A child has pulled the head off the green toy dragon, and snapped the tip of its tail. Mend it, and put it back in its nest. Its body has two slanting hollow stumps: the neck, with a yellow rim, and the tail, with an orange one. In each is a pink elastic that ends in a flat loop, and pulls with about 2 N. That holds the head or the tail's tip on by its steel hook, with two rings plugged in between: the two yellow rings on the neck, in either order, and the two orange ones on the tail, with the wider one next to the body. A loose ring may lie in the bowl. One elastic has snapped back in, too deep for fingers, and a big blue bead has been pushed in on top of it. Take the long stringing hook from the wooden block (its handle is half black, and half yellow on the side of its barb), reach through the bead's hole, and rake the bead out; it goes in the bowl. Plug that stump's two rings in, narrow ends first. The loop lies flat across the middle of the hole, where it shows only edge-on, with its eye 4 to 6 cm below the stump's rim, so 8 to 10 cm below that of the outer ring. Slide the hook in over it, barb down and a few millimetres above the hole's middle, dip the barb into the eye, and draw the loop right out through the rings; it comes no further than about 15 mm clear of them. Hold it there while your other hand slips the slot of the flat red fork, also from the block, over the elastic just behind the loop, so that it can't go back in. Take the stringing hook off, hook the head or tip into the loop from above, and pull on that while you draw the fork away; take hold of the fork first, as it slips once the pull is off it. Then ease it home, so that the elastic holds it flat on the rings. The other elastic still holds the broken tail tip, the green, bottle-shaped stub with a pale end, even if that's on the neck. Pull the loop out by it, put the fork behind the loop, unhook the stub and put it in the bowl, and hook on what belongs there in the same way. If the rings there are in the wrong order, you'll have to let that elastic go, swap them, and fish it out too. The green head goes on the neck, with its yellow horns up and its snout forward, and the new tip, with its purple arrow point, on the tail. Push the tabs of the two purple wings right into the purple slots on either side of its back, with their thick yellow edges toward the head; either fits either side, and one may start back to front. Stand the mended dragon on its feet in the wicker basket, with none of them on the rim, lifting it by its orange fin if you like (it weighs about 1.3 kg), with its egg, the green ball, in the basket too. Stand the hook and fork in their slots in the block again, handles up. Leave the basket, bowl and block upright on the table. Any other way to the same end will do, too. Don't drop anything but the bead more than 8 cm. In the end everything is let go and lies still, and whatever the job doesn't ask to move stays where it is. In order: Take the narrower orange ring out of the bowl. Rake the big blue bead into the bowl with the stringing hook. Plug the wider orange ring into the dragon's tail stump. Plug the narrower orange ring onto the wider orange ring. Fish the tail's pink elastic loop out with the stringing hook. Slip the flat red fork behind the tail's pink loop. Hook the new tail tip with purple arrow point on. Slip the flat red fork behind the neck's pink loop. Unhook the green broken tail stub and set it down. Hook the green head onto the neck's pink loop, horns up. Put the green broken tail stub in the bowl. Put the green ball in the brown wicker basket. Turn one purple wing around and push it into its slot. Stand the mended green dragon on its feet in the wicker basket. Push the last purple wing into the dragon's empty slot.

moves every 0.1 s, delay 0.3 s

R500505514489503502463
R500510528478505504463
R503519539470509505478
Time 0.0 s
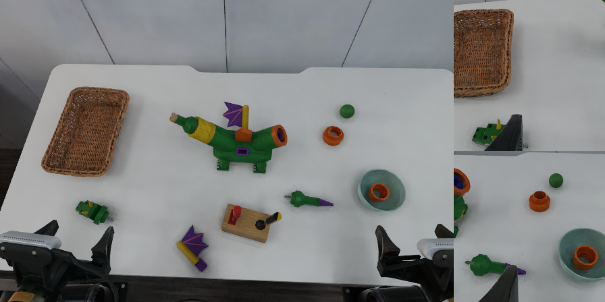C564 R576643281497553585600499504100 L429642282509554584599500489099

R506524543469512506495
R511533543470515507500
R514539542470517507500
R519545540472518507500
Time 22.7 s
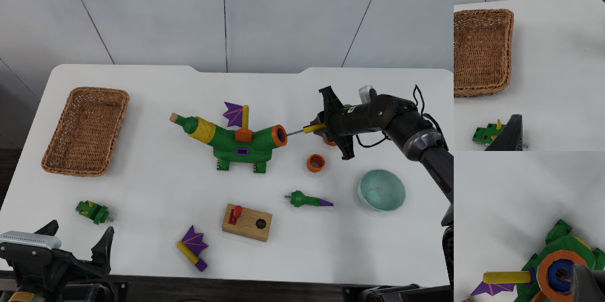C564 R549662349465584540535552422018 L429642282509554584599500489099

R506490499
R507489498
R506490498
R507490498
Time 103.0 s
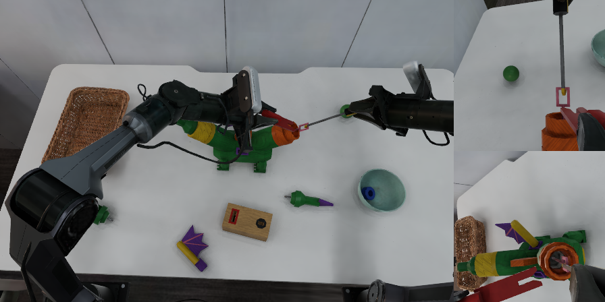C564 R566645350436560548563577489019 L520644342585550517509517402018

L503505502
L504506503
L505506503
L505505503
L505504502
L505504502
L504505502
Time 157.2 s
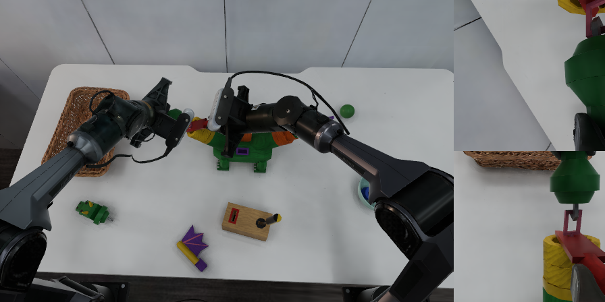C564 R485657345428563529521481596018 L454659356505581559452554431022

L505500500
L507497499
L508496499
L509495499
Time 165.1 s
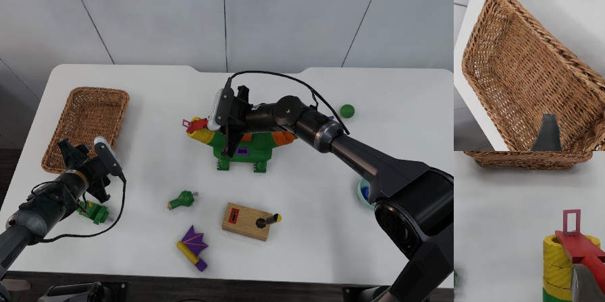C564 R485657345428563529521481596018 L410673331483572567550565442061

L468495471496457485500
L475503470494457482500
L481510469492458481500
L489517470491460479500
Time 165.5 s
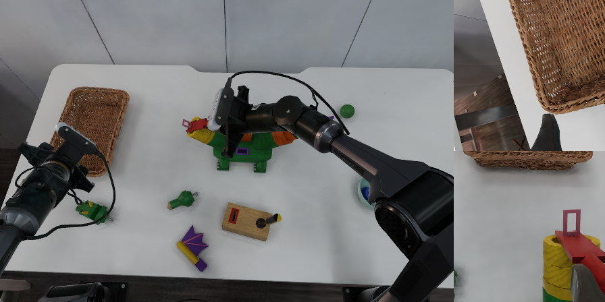C564 R485657345428563529521481596018 L396665326459575552574561471061

L495519471490461479500
L501521473490461478500
L505522475490461477500
L508523478490462476500
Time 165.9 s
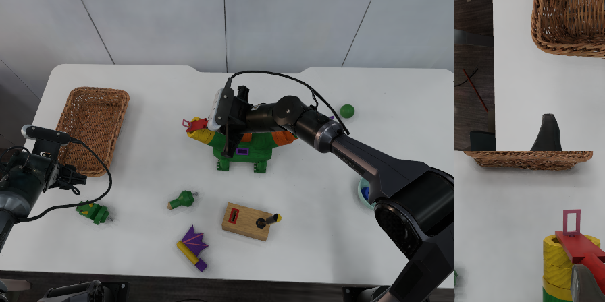C564 R485657345428563529521481596018 L390668318458587526591542504061

L511523481490462476500
L513522485490463476500
L515522488489463476500
L515521491489463475500
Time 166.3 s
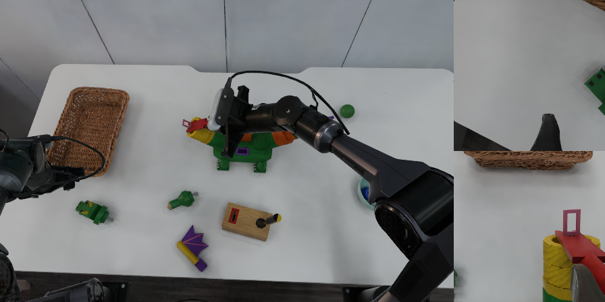C564 R485657345428563529521481596018 L391676311479598499588519544061

L515520494490463475500
L514520498491463476500
L514520501491463476500
L514522500493473482500
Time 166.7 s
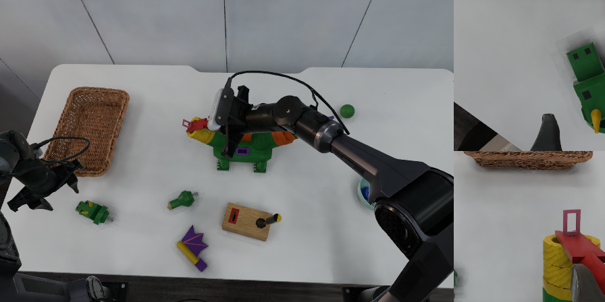C564 R485657345428563529521481596018 L393683309504599487569506572061

L515523498496484489500
L514523496498493494500
L513524495499497497500
L510516496
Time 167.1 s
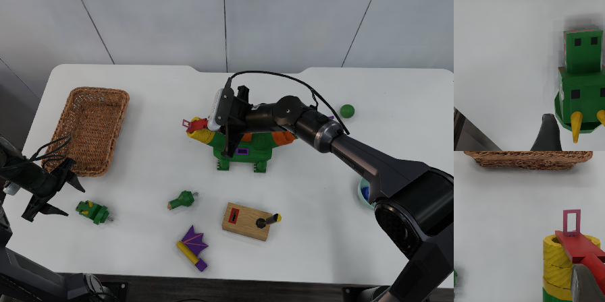C564 R485657345428563529521481596018 L396692310532594486539500592061

L507508497
L506502498
L506500498
L507500497
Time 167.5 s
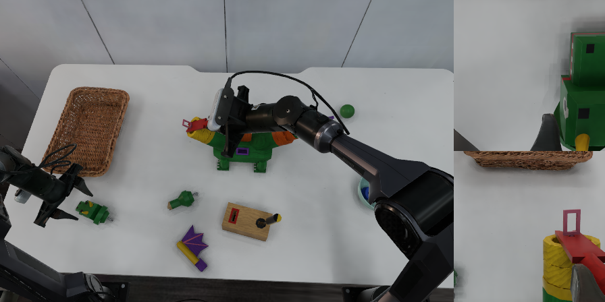C564 R485657345428563529521481596018 L398698309534593487536500593061

L507500497
L506500498
L504499498
L502499498
L502499498
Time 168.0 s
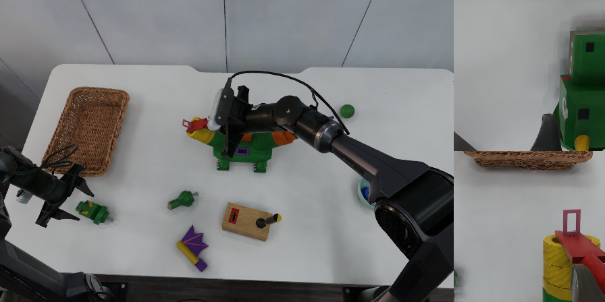C564 R485657345428563529521481596018 L399698309534593487536500593061

L501499499
hold
hold
hold
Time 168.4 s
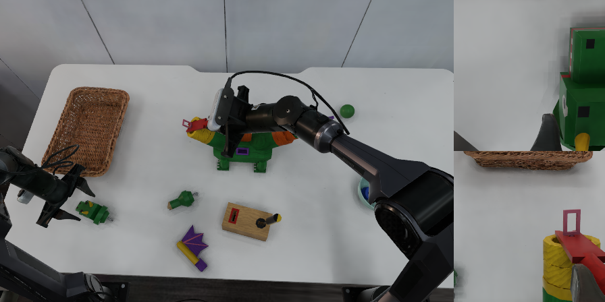C564 R485657345428563529521481596018 L399698309535593487536500593061

hold
L503508500501499498500
L506516499502498496500
L508521498502498495500
L507523498503498495500
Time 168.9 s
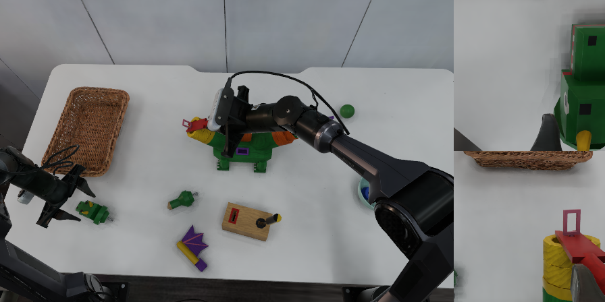C564 R485657345428563529521481596018 L400698309535592486536500593061

L503518500502498498500
L500513500
L498507501
L497504501
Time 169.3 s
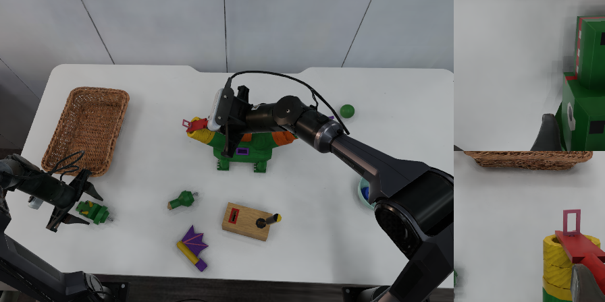C564 R485657345428563529521481596018 L404704307542590487536497593061

L497503501
L497503500
L497503500
L498502500
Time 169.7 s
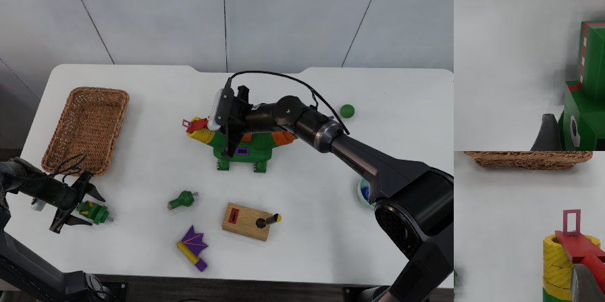C564 R485657345428563529521481596018 L404706307542590488535496594061

hold
hold
L499500500500500500460
L499500500500500500460
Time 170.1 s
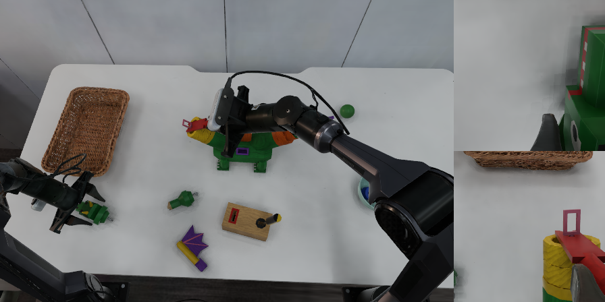C564 R485657345428563529521481596018 L404706308541590489534496594061

L500500500500500500460
L500500500500500500460
L500500500500500500460
L500500500500500500460
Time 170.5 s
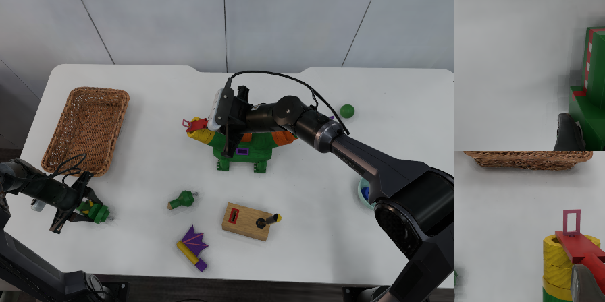C564 R485657345428563529521481596018 L403706308541590489534496594042

L500483501
L500466501500499501490
L502446513499495509490
L503434524498491516490
L508433538501490521490
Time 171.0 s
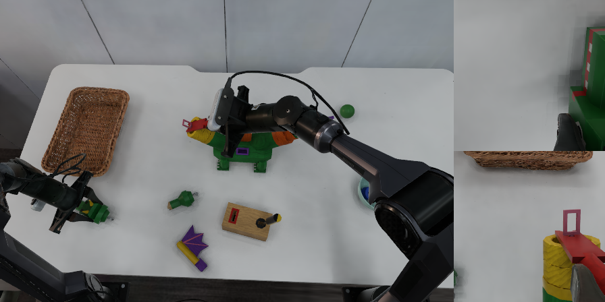C564 R485657345428563529521481596018 L404705308542590489534496594042

L512436546505490523490
L520443552510493521490
L526448555514495518490
L535454554515498513490
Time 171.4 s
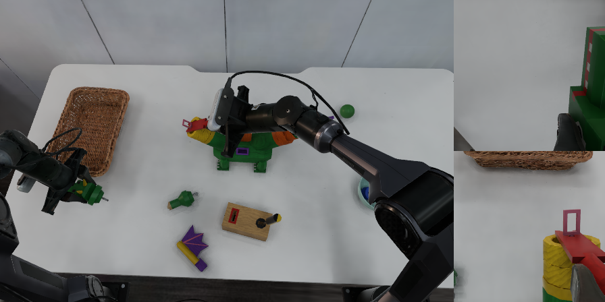C564 R485657345428563529521481596018 L405686317527596493526499597042

L542458553516499510490
L550462549517501507490
L556466546516503505490
L562472540515505502490
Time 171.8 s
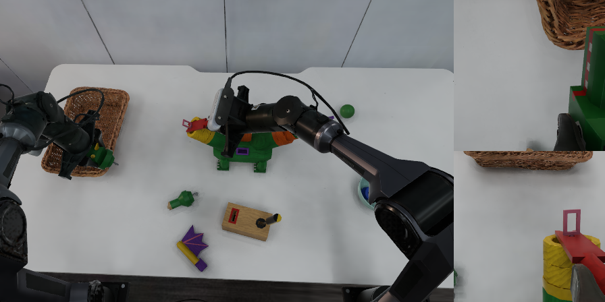C564 R485657345428563529521481596018 L416670335509599508523490597042

L566475537515506500490
L570478530514506499490
L573480526513507497490
L552490517510505498490
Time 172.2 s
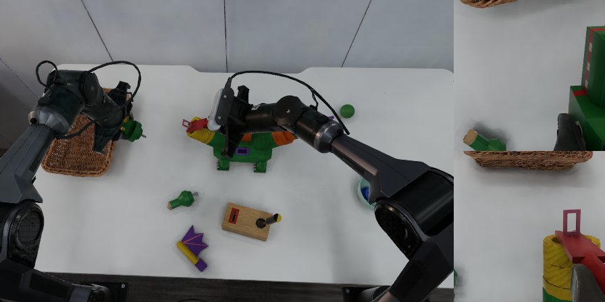C564 R485657345428563529521481596018 L435661349506597522528477593042

L531499511507503499490
L512500507504501500490
L503498505503500501490
L501497503
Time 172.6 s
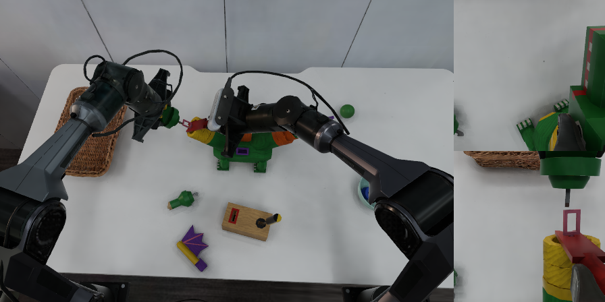C564 R485657345428563529521481596018 L457659355511594532534466588042

L501495503
L501495503
L502496502
L501496502
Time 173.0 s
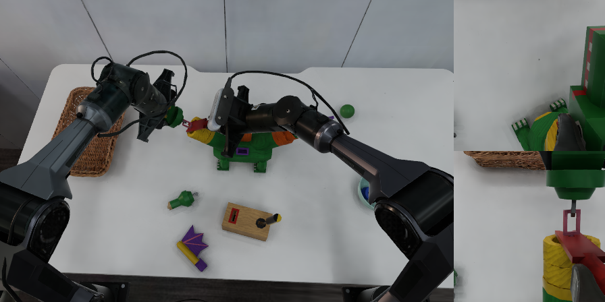C564 R485657345428563529521481596018 L457659356511594533534466588042

L501496502
L500497501
L500497501
L501497500
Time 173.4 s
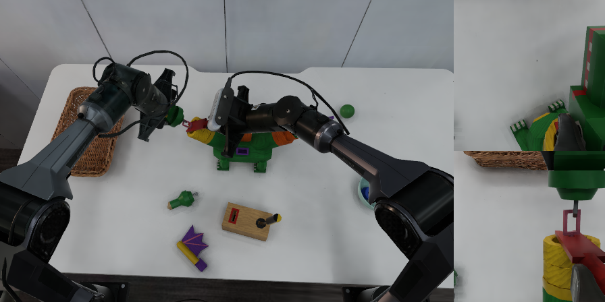C564 R485657345428563529521481596018 L458659356510594534535465587042

L501498500
L500498501
L500498501
L500498501
L500498501
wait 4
L500501500501500498490
L501503500501500496490
L502506500501500495490
L503509499500501494490
